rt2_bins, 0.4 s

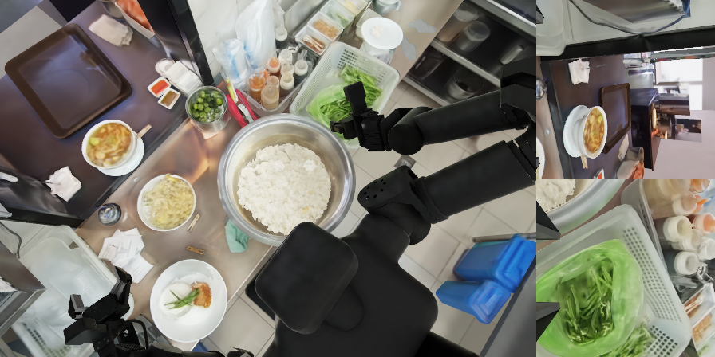R 238 -466 223, 48 -33 -82, -47 -88 9, 60. L 465 338 308, 94 -24 -24, -26 -97 -3, 107. Camera 163 8 1059, 16 -19 -97, -77 -63 0

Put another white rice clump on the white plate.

0 122 171 118 142 144 144 112 128 128 128 128 128 128 0
